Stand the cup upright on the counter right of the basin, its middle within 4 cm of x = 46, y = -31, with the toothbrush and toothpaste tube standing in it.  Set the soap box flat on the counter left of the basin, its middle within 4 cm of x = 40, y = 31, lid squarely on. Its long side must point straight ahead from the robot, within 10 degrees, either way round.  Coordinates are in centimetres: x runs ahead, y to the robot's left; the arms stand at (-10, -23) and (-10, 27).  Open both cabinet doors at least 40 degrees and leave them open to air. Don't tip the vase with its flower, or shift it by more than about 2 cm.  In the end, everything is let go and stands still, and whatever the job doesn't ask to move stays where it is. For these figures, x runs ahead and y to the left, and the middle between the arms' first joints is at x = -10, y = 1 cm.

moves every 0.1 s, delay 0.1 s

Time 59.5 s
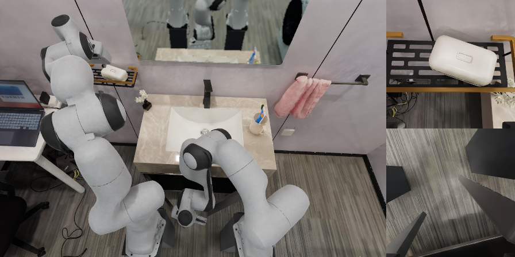C558 R493843308506598520406499533075e513692344 L378691457501597524600500494078e423629334

R497501487499508498500
R499501490500507498500
R500501492500506498500
R501501493500505498500
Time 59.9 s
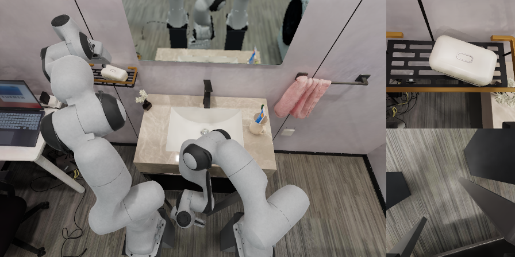C558 R492843306506598518407499536075e512693344 L378691457501597524600500494078e423629334

R502501494500505498500
R502501494500505498500
R502501494500505498500
R501501495501503498500
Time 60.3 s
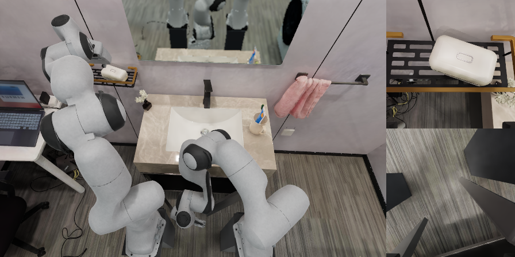C558 R492843306507598518408500538075e512693344 L378691457501597524600500494078e423629334

R500501496
hold
hold
hold
